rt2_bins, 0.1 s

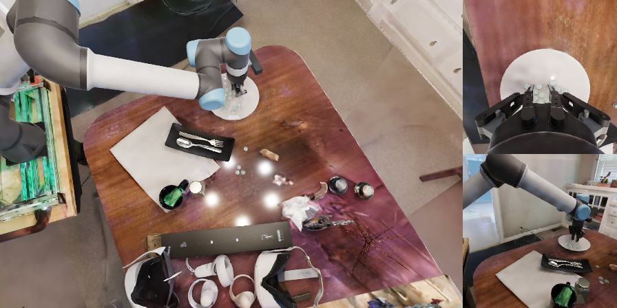R 809 3 47, -1 0 -100, 15 -99 0, 30. Camera 637 -489 948, 8 26 -96, 96 -29 0

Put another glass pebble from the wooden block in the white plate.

0 128 128 128 128 128 128 165
